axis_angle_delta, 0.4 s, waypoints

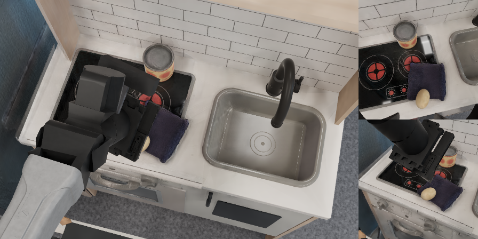R 284 -21 116, 56 -11 -82, -21 -98 -2, 56. Camera 61 -181 874, 34 9 -94, 25 -97 0

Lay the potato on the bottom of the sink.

position: -1.1 -0.7 -3.2; rotation: 0.03 0.73 -0.68 4.6; gripper: 5.7
